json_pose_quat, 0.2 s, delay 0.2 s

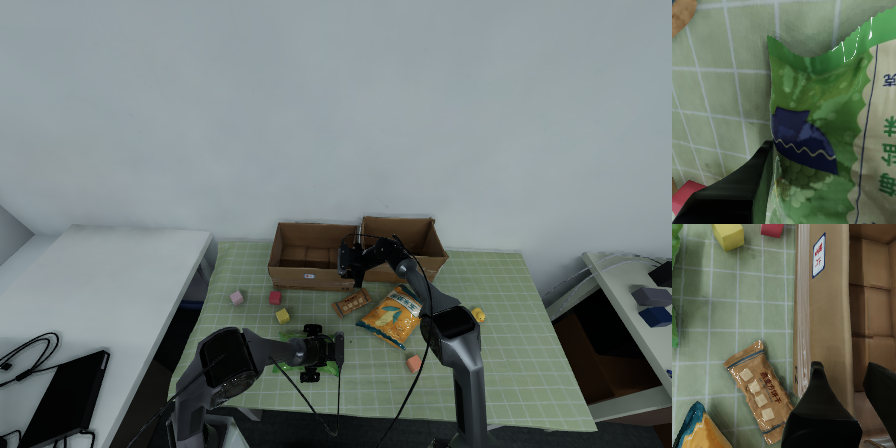R 468 -17 157, 20 50 -84, 97 3 25, 33. L 242 74 33, 29 13 -95, -95 -4 -30, 100. Camera -45 6 937, 68 2 -73, 6 -100 3
{"right": {"position": [0.468, -0.017, 0.157], "rotation": [0.097, -0.646, -0.711, -0.262], "gripper": 0.033}, "left": {"position": [0.242, 0.074, 0.033], "rotation": [0.148, -0.719, 0.676, -0.062], "gripper": 0.100}}

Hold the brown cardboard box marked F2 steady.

{"right": {"position": [0.467, -0.015, 0.150], "rotation": [0.094, -0.647, -0.710, -0.262], "gripper": 0.022}, "left": {"position": [0.241, 0.076, 0.033], "rotation": [0.146, -0.719, 0.677, -0.058], "gripper": 0.090}}
